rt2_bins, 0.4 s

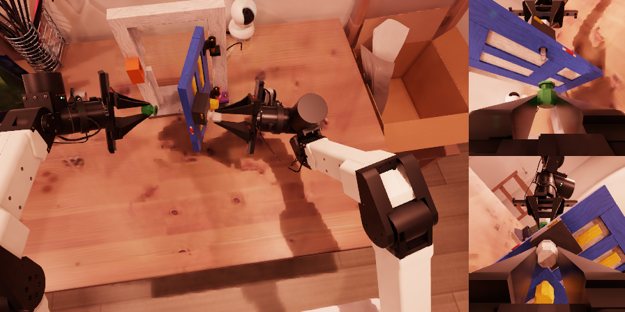R 491 -30 194, 16 98 11, 56 -18 81, 24. L 535 130 193, 27 -88 -40, -56 19 -80, 24. Camera 152 -4 752, 40 -7 -91, -16 -99 0

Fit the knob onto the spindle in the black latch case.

0 128 128 128 128 128 128 255 125 112 127 126 128 126 255
